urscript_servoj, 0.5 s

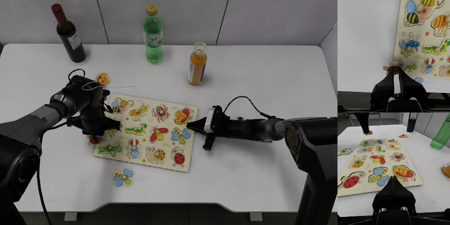R joints 8 130 -53 -78 -54 20, 362 -78 17, 24 85 -46, 96 -27 0, 0. L joints -21 110 -71 2 62 -17, 308 207 60, -14 7 -99, -5 -100 -7, 11. Camera 9 -3 847, 44 0 -90, 1 -100 1
servoj([0.1321, 2.2639, -0.9228, -1.3566, -0.9497, 0.3467]) # right
rq_move(255) # right
servoj([-0.3661, 1.9214, -1.2311, 0.0392, 1.0899, -0.3018]) # left
rq_move(226) # left

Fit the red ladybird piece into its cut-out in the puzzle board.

servoj([0.1324, 2.2655, -0.9141, -1.3577, -0.9238, 0.3477]) # right
servoj([-0.5616, 1.9241, -1.2886, -0.0394, 1.0822, -0.8847]) # left
rq_move(255) # left
